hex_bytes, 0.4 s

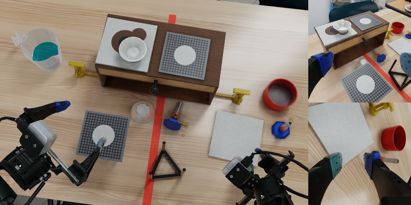R 223 825 143, -5 66 75, 55 -61 58, 29. L -130 664 180, 68 23 69, 71 0 -70, 94. Camera 899, 0 95 31, 100 0 0

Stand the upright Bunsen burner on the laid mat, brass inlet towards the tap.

75F96581F7C7653CEAAD1800800800800800800000
